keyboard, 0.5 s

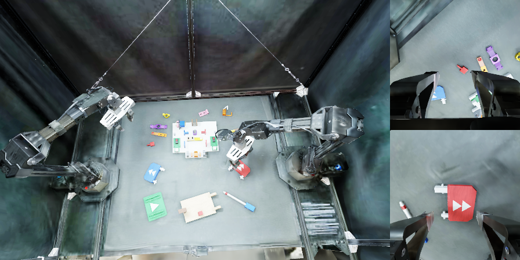R 186 981 308, 3 95 -30, 68 20 71, 64. L -317 864 446, 1 100 0, 59 -1 81, 45. Camera 1036, -2 90 43, 100 2 0

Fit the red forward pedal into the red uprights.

-
